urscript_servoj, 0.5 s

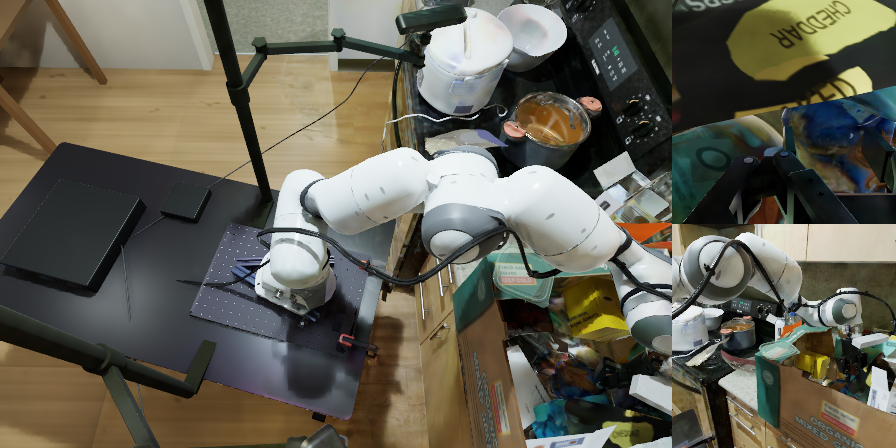R joints 10 44 -21 -79 -4 118 -78, 711 -136 604, -7 -31 -95, -96 28 -2, 52. Camera 161 -354 1513, -12 47 -88, 97 24 0
servoj([0.1758, 0.7654, -0.3682, -1.3712, -0.0766, 2.0575, -1.3537])
rq_move(103)

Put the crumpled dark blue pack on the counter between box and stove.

servoj([0.1613, 0.7910, -0.3630, -1.3878, -0.0691, 2.1250, -1.3576])
